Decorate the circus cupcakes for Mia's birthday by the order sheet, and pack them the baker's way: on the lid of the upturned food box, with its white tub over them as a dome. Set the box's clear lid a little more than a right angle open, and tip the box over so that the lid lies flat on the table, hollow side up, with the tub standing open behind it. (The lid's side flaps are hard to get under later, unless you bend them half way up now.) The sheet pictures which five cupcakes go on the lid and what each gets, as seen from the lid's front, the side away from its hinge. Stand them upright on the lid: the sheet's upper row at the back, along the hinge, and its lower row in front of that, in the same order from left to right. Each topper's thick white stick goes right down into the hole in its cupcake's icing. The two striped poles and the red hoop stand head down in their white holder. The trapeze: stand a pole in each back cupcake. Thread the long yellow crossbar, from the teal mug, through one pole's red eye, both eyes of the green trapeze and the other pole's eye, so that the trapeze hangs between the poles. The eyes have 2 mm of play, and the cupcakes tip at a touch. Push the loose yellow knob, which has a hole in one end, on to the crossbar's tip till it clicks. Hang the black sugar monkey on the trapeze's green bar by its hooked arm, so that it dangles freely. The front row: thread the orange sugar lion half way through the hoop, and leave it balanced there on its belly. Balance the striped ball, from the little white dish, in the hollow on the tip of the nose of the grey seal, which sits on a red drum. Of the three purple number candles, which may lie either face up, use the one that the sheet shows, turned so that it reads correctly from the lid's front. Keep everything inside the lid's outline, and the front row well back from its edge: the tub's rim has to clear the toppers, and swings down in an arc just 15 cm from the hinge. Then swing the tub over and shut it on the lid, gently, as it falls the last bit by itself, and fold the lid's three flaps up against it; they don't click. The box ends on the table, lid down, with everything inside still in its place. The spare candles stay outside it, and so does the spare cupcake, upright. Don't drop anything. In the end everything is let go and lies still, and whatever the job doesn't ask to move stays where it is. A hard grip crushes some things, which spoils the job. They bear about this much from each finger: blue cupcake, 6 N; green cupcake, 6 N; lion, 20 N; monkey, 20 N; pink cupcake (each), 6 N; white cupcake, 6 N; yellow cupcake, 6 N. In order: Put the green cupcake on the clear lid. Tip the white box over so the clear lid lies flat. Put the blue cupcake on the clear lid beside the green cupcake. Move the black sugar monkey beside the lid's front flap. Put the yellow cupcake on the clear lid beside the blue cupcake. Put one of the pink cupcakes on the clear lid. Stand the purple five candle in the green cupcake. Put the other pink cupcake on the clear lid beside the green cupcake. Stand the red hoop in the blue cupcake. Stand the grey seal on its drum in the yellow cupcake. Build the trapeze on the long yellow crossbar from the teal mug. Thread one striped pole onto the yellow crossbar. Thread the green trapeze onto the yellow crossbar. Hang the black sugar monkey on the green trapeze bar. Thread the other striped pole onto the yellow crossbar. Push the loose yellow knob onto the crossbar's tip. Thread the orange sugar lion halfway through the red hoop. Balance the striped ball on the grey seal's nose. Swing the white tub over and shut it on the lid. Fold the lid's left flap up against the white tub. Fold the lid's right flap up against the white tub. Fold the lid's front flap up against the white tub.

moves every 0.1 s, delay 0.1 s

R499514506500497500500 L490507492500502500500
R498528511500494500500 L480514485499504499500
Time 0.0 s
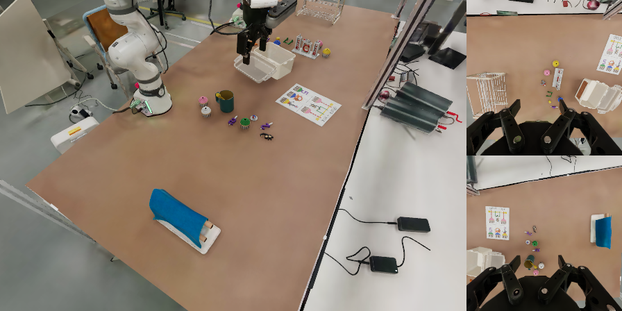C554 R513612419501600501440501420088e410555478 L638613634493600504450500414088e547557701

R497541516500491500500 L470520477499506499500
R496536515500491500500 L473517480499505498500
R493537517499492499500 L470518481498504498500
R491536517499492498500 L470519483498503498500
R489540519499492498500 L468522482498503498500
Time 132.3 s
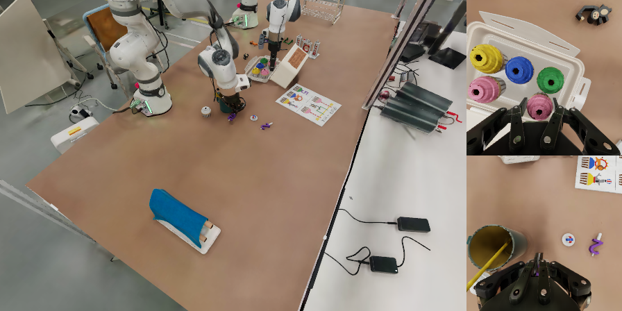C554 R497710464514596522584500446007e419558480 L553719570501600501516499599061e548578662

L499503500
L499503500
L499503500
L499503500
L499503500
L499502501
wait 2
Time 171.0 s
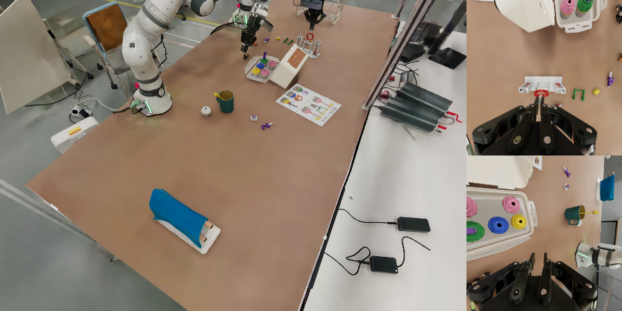C554 R509685562458579455451438439025e457593516 L614680613504600500420503561008e544557696

R511481498523509518500 L484472487486495512493
R511480498525510516500 L479473484482494515493
R511479497526510515500 L476474484480493516493
R512479497526510514500 L471475482479493516493
R512478496526509514500e511513476 L468475479478493516493
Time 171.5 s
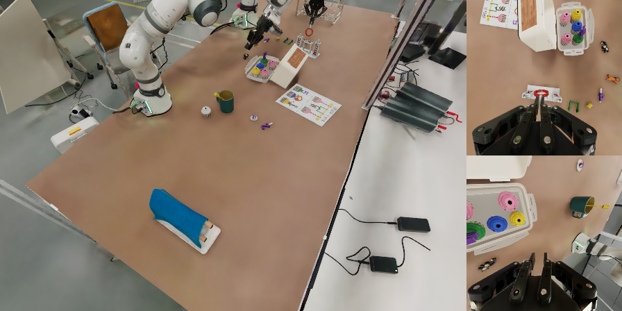C554 R513678557438577483454447429025e463597506 L609671607491598481414502551008e539555700

R512479497526509511505 L465475476478493516493
R513480498527510507505 L464474474478493516493
R513480497527510504500 L463475472479493516493
R514480497527511501500 L462474470479493517493
R514482497527512500500 L460474469479494518493
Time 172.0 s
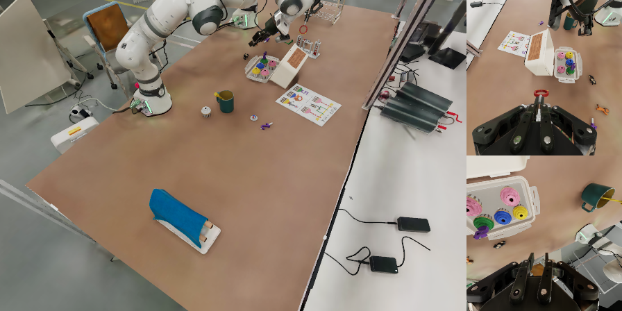C554 R519670552429569514450465421030e465599493 L597663599477586455408496539008e535553704

R512483497526512499500 L459474468479495518493
R506488499518509499500 L469480475484497513493
R505488499517509497500 L468480474484497513493
R505487500518510495500 L466478471483497515493
R502489503514508495500 L472481475486498512493
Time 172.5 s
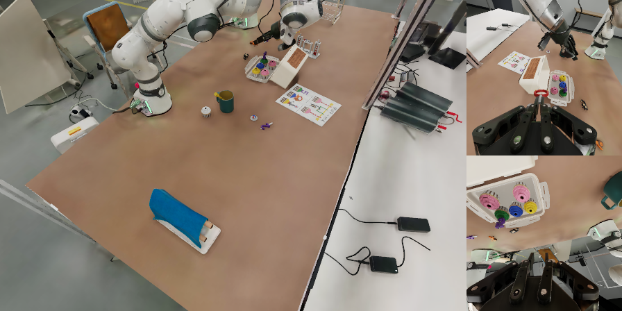C554 R525665549432560543439487422030e464598480 L586657590467570437406485532008e532553705

R503488498514510494500 L470480473485498513493
R505487496516512492500 L467478470483497515493
R502490498512510493500 L473481474485498512493
R503490495513511492500 L472482472484498513493
R504489495514513491500 L470481469482498515493
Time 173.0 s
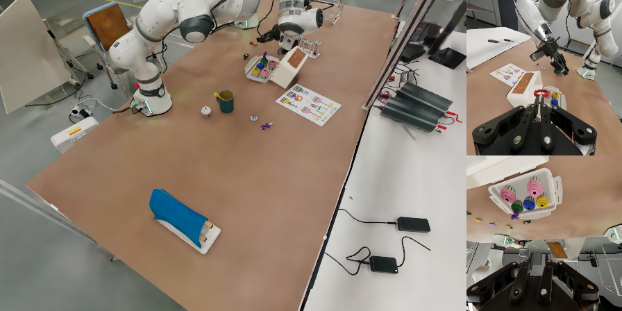C554 R529660548441553561431506428030e460593470 L576652582461554426408474530008e532553705

R506488496517515490500 L468480464480498518493
R507488493518516490500 L467482462479498520493
R507489492517517488500 L470484461479498521493
R507491492515518486500 L473486461479498521493
R507492494513520485500 L478487462478498521493
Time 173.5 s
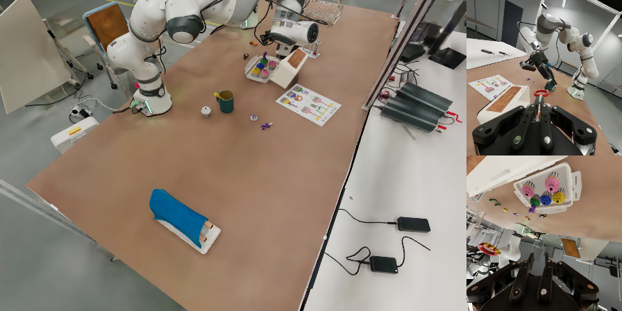C554 R534654545458540582422531445030e453588461 L563647573454529416415459533008e534554702

R506493494511520484500 L481488463478498521493
R505495494510521484500 L490490471483498515493
R505497494509521484500e463463502 L498492478488498508493
R504499493508522484500e464464505 L505490483491498503493
R505501493506522484500 L507486485492498501493
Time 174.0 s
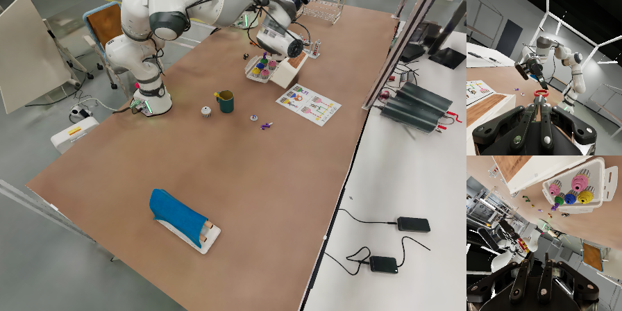C554 R539648544484525596421555473030e443581454 L555648566451506413424447538008e541556695

R505502493504523483500 L507485486493498501493
R505502492503523483500 L507486486493498501493
R505503493502524484500 L505491488494499500493
R504505492500523485500 L504496492496499500493
R501509493498518490500 L503500496
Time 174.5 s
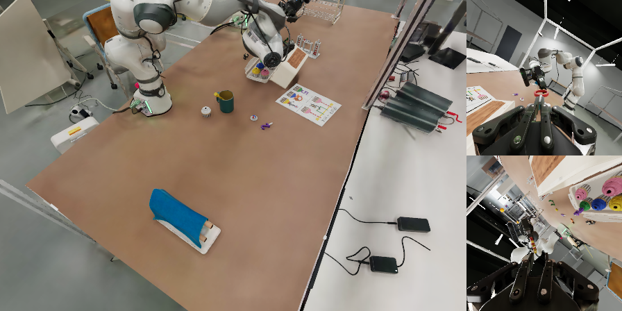C554 R543643543513511599432573501030e435575452 L557644563453501412424449540008e542557694

R501510493497518490500 L502501499
R503509494498520488500
R502509494497517491500
R502511494497518491500 L499499502
R503510493498519490500 L499499501
